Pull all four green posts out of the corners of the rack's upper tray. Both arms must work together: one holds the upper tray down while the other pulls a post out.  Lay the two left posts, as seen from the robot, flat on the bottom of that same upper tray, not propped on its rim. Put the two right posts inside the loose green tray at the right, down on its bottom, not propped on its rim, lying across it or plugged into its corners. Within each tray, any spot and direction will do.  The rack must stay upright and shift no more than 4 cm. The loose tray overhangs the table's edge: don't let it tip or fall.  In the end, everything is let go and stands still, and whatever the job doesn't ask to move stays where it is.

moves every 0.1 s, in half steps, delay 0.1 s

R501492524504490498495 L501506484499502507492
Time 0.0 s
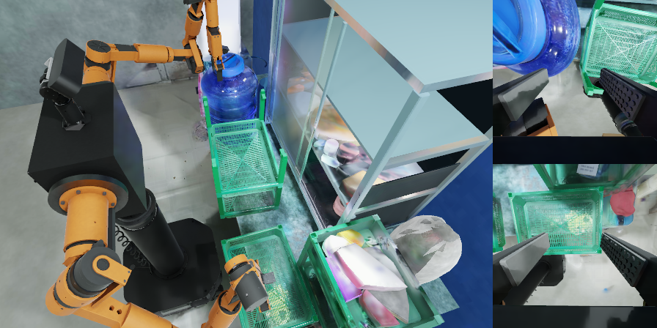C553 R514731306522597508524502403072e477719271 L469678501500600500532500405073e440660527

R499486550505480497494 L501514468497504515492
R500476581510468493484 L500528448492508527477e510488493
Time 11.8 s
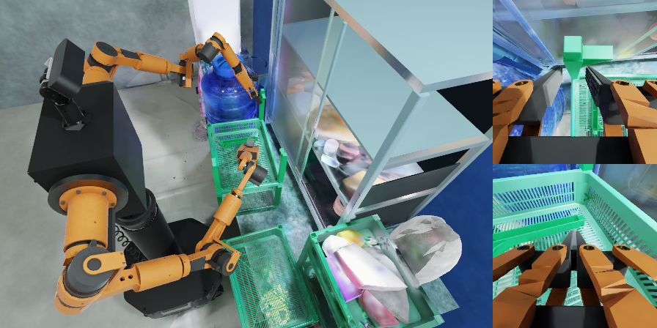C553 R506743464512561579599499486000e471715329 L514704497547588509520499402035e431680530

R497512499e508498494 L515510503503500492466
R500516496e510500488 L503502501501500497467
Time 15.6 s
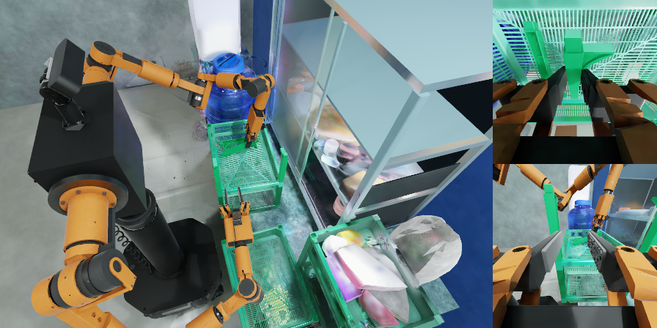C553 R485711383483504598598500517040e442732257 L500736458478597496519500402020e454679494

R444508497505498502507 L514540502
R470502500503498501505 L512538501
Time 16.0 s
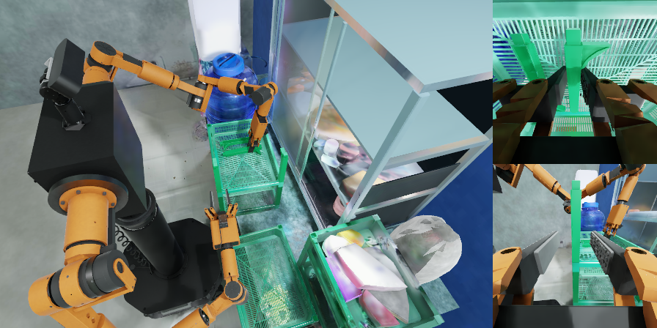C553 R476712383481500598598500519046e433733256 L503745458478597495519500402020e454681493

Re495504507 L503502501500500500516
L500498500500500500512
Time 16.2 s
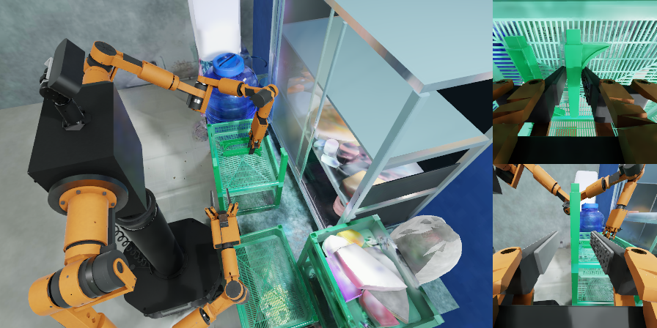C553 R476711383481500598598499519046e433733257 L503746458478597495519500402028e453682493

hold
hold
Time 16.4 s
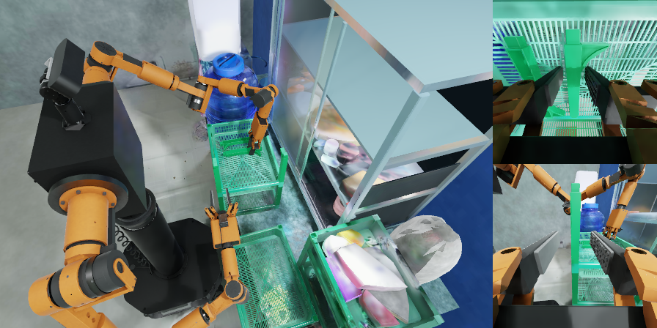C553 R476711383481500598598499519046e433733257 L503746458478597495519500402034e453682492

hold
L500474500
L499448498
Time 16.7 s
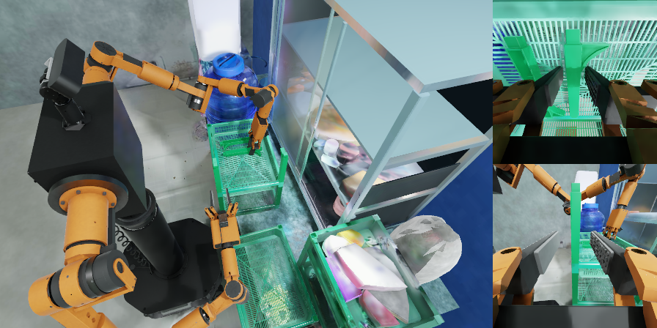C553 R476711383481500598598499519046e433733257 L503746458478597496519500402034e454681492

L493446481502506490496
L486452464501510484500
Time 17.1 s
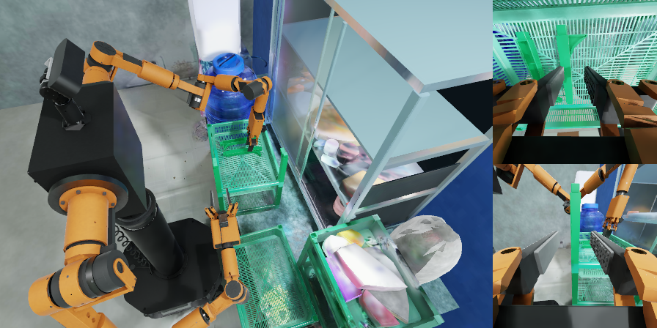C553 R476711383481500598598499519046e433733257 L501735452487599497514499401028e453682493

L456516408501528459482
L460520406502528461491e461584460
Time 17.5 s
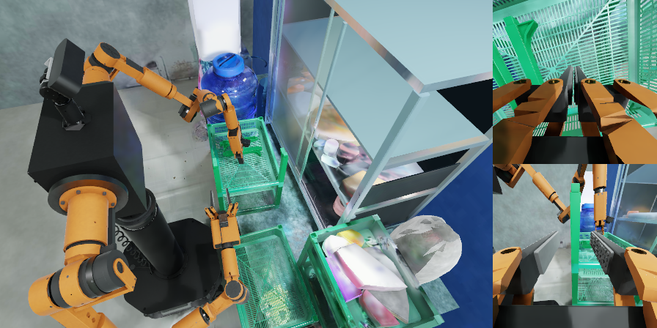C553 R476711383481500598598499519046e433733257 L493738433515599499494500400001e446697489

L492524489499504494500
L499506498e491514491
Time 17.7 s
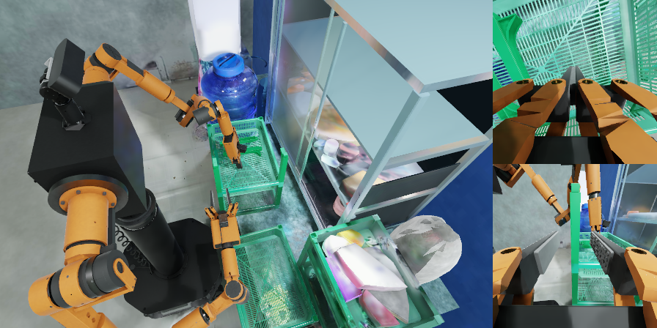C553 R476711383481500598598499519046e433733257 L492741431519598498491500400000e443702487

Le496508488
hold
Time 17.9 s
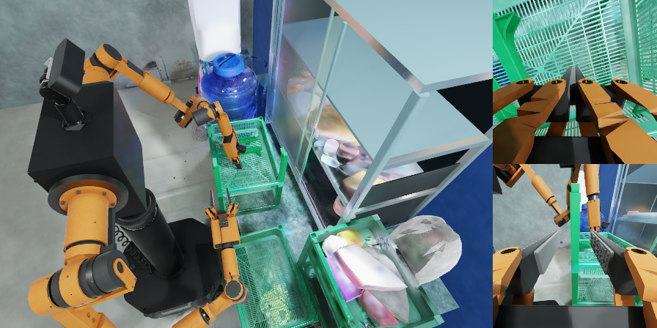C553 R476711383481500598598499519046e433733257 L492742431519598498491500400000e442703487

hold
hold
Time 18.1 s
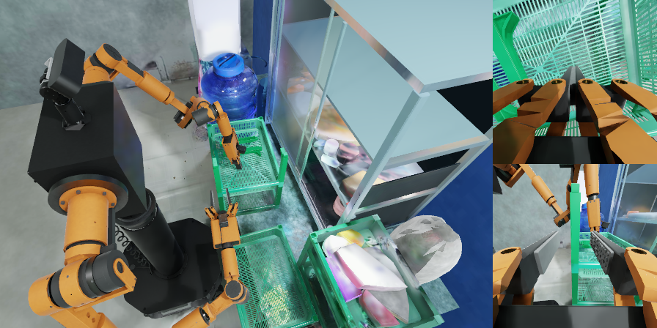C553 R476711383481500598598499519046e433733257 L492742431519598498491500400000e442703486

R495500516500500500496 L500510500502504499500
R493500533 L499518498501508497500
R492498540501500502491 L497520499500508496500e473536483
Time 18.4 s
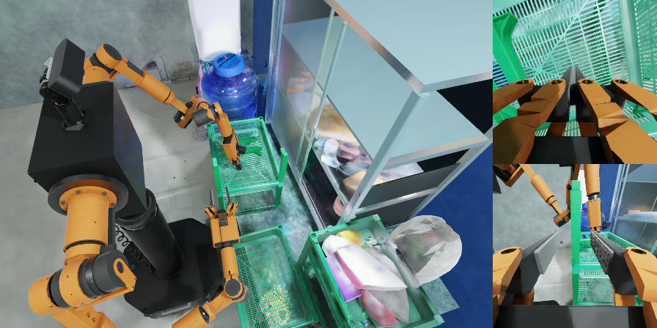C553 R475711385481500598598500519045e433734258 L492743430520598498489500401000e441704486

R494496544501500502493 L497518499500506496500e467544472
R492496540500500500492 L498516496499504498500
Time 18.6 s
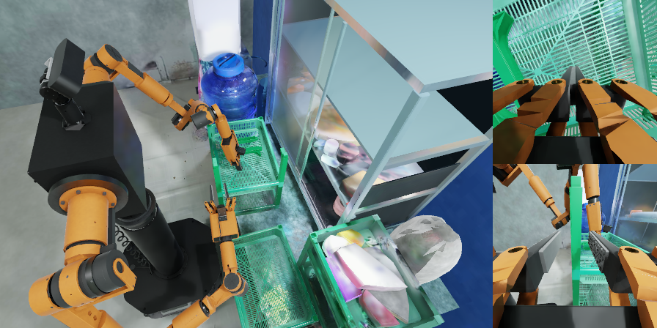C553 R474711390481500598598500519039e434735262 L492745431522598498485501401000e439707485

R492496536500500500495 L499512498
R497498520500500500465 L499510503e483524480
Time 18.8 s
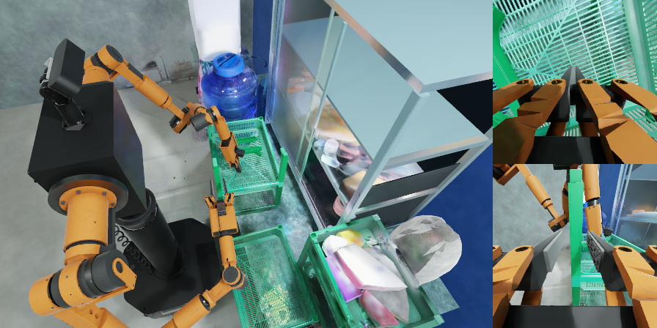C553 R473711394481500598598500519034e434735264 L491746430522597497484500401000e437710484

R500500504500500500467 L496510502e477528474
R500500500500500500480 L494510501
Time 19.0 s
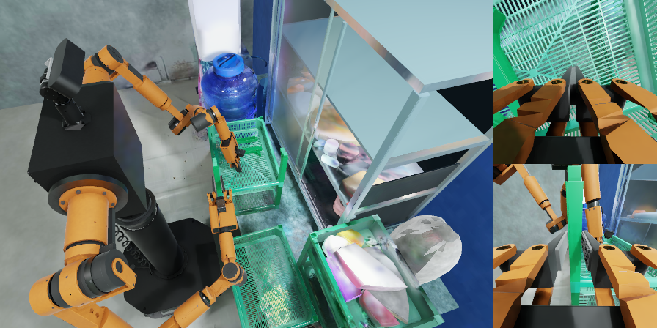C553 R473710396481500598598500519019e435736266 L492747430523597497483500401000e435712482

R500500500500500500483 L495510503
R500496500500500500483 L494510501e483518484
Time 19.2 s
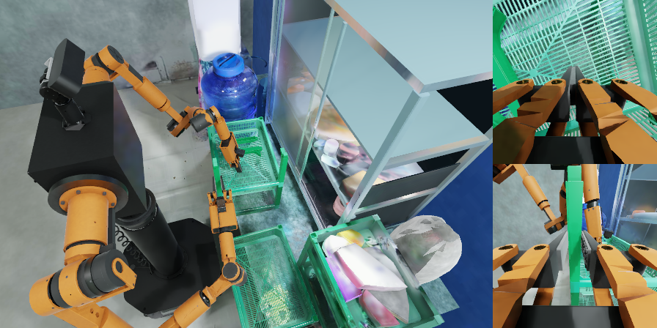C553 R473711396481500598598500519018e435736266 L492747430524597496483500401000e434713481

R500494500500500500483 L495510503e480522479
R501490502 L496508500
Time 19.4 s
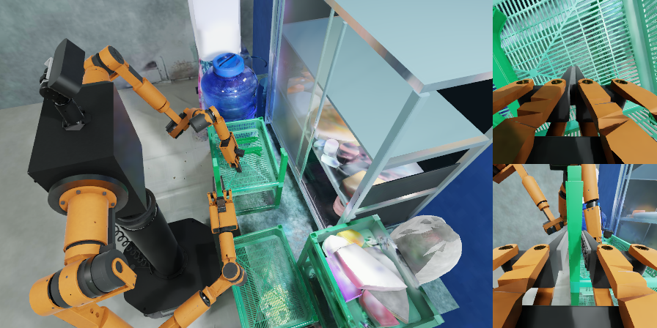C553 R473711396481500598598500519018e435736266 L492747430524597496483500401000e433715479

R500486500 L497506499
R500478500 L498506501
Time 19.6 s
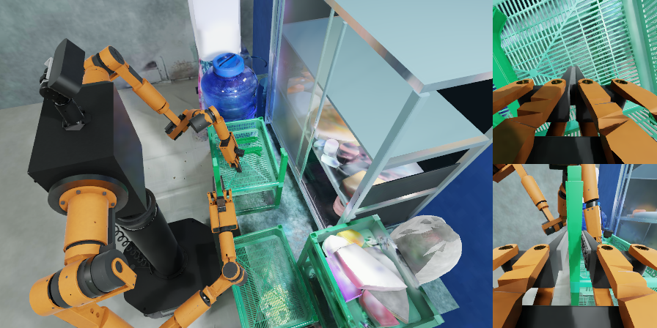C553 R473710396481501598598500519018e435736266 L492747430524597496483500401000e432715478

R500472500 L498506501e490512485
R500462500 L503498496e495506478
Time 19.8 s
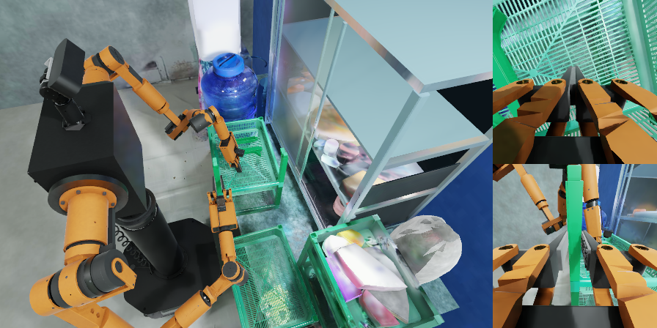C553 R473709396481502598598500519018e436735266 L492747430524597496483500401000e432716478

R500454500 L505486493
R500478500e504502512 L504490495
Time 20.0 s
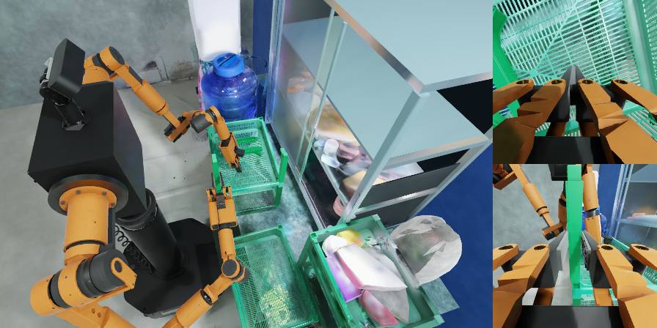C553 R473703396481500598598501519018e438735266 L492747430523597496484500401000e432716476

R500496500e496502509
hold
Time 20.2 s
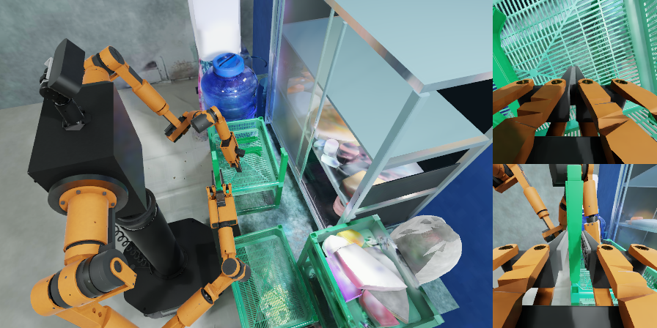C553 R473701396481500598598500519018e439735267 L492747430523597497484501401000e433716475

hold
hold
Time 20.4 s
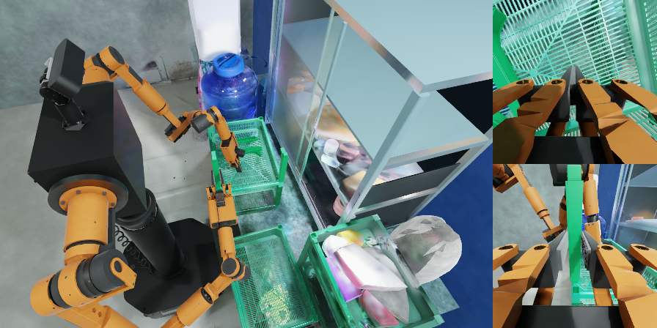C553 R473701396481500598598500519018e439735267 L492747430523597497484501401000e433716475

hold
R519506481494506510490
R537512463490510519490
R556522444485516528490
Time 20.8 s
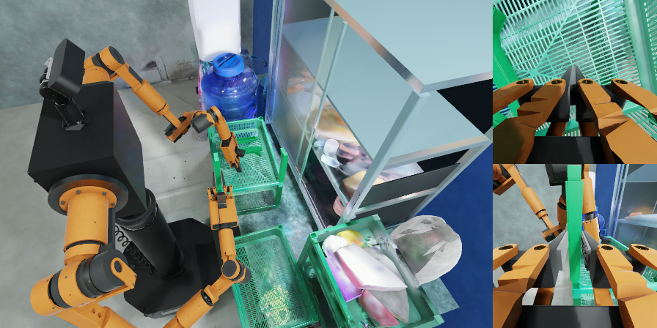C553 R476702393483502599598507517018e439735265 L492747430523597497484501401000e433716475

R571528429479520538490
R575534423476522540490
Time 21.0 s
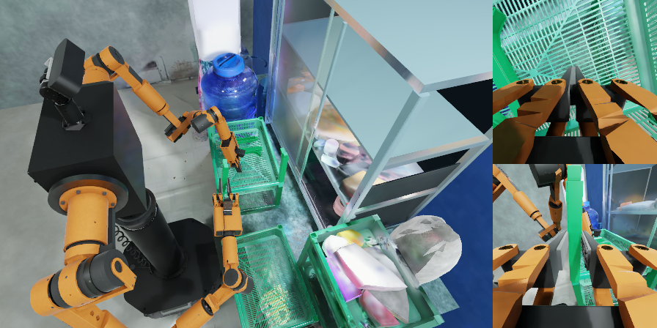C553 R482705387489506599597521509018e439733259 L492747430523597497484501401000e433716475

R573540424476524540490
R567548429477524542490e503480458
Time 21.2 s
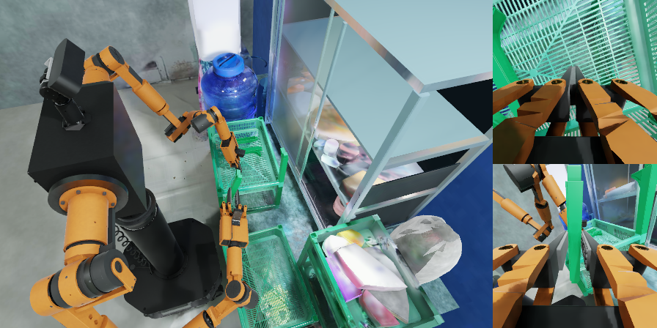C553 R490708378496514599593537498018e440730252 L492747430523597497484501401000e433716475

R563552431477522542490e507482467
R559558435476522540490
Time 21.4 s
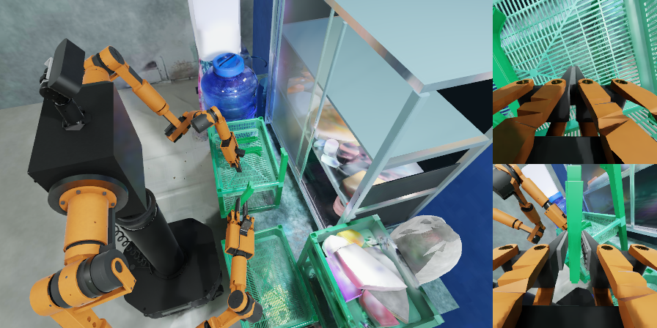C553 R497713371502523597585551487018e441727247 L492747430523597497484501401000e433716475

R553566441476524540490
R545574447477524542490
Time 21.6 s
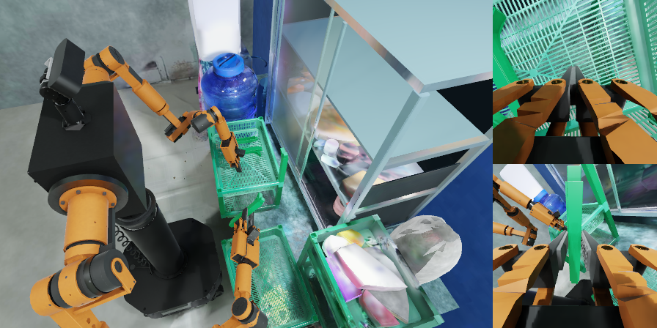C553 R503720364506532595574562475018e442725244 L492747430523597497484501401000e433716475

R540582452477522542490
R532590458477522542490
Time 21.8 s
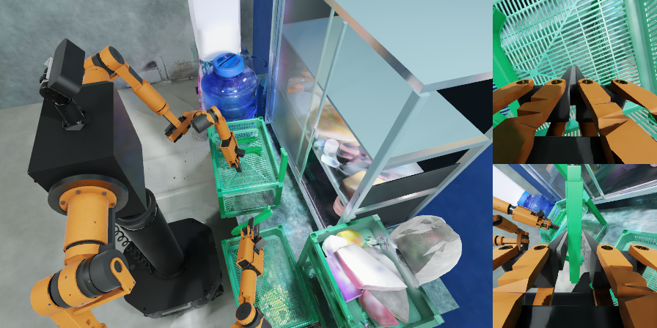C553 R508728359508541591560571462018e444723241 L492747430523597497484501401000e433716475

R526596464477522542490
R521600467477522542490
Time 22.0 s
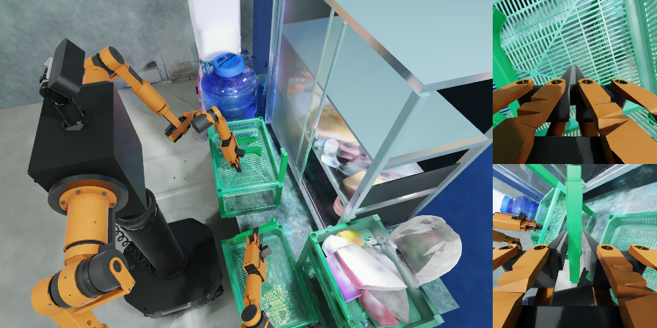C553 R511738354508551586544575451018e446722241 L492747430523597497484501401000e433716475

R519600467477522542490e517508525
R518602470477520539490e517512532
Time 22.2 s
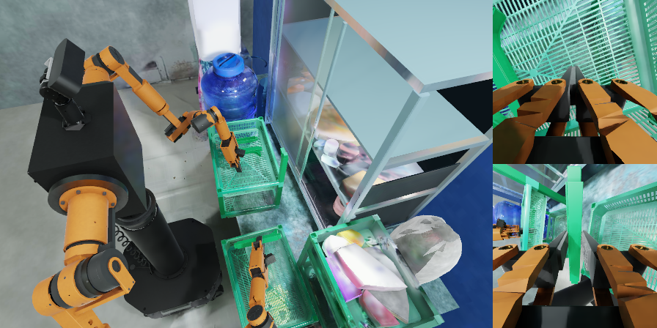C553 R514750350506560580527576441018e448723242 L492747430523597497484501401000e433716475

R516604474480518535490
R511598483488514524490
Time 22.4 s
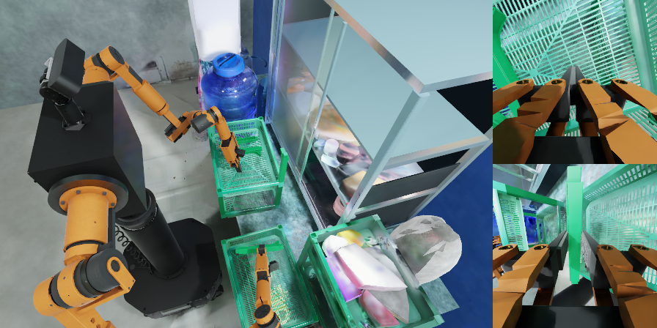C553 R516761347503567575511574434018e450724245 L492747430523597497484501401000e433716475

R505592493493508513490
R503580496497502506490
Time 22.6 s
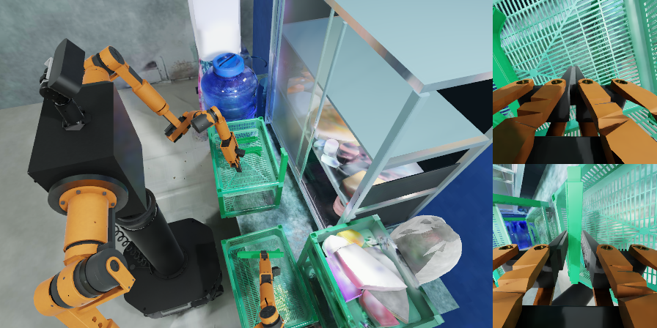C553 R517771345501570572502572430018e451725248 L492747430523597497484501401000e433716475

R500568500
R498550501
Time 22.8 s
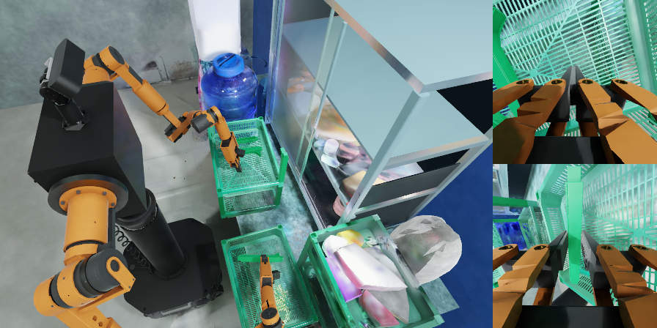C553 R517780345500570571500571430018e450726249 L492747430523597497484501401000e433716475

R498536501
R500518500500500500516
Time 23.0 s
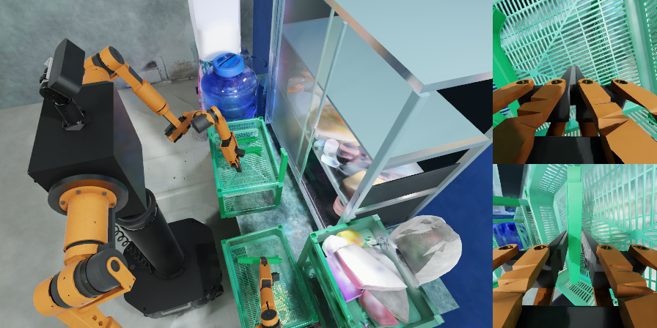C553 R517785345500571571500571429018e449727251 L492747430523597497484501401000e433716475

R500504500500500500516
R500500500500500500514
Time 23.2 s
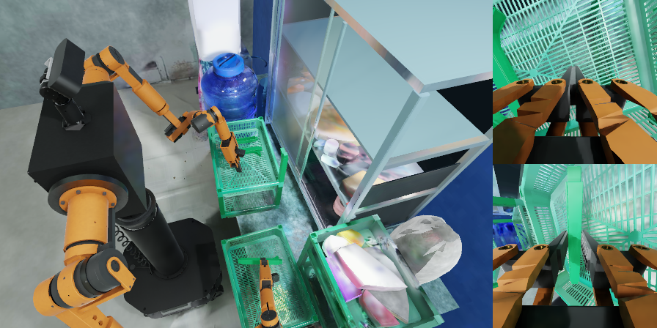C553 R517786345500571571500571429023e449727251 L492747430523597497484501401000e433716475

R500500500500500500506
hold
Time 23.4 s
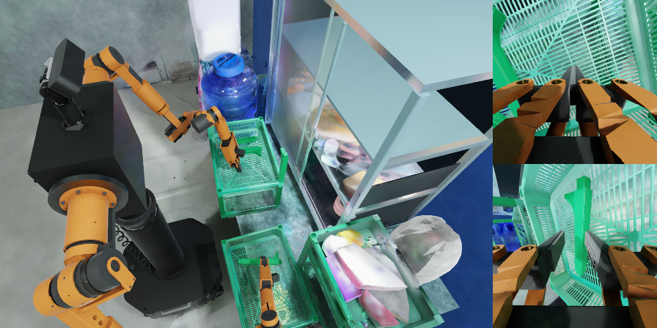C553 R517786345500571571500571429031e449727251 L492747430523597497484501401000e433716475

hold
hold
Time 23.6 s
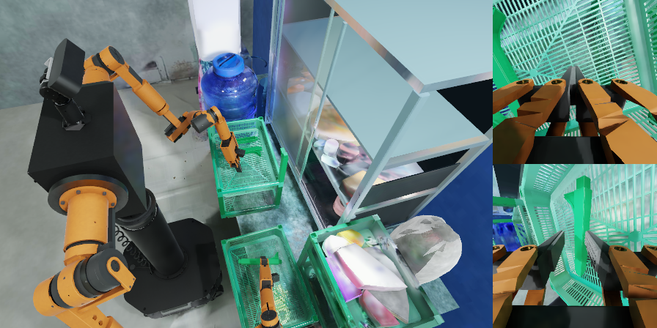C553 R517786345500571571500571429032e449727251 L492747430523597497484501401000e433716475

R499486489 L501478502499502498500
R500470478 L504458503
R500448470 L518460504498514496500
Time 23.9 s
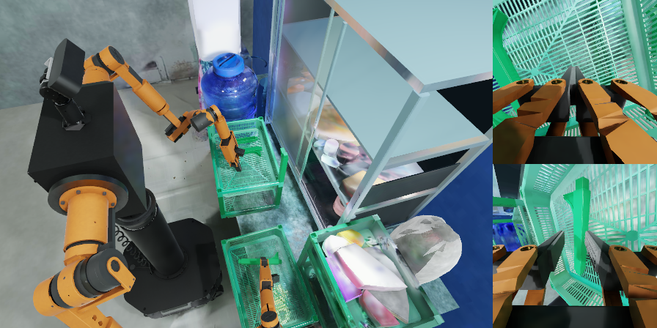C553 R517785343500571571500571429032e449727250 L492744430522597496483500401000e434715475

R500430470 L529468508496524493500
R504408482498502496500 L541480514497534490500
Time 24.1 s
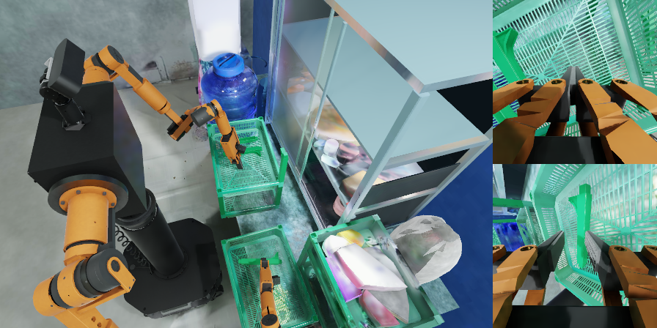C553 R517779340500571571499571429032e449725247 L494740431524597494476500403000e436712477

R506390495 L554490517496542488500
R516390521495502487505 L556496520494540488500
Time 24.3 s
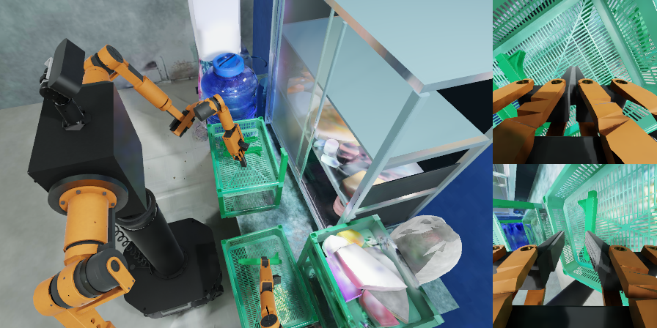C553 R517768339501571570499570429032e451723244 L499738432526596488461500408000e437710482

R524396542492504480505 L555500519494540488500
R529400559491504473508e550500544 L539512514495530491500
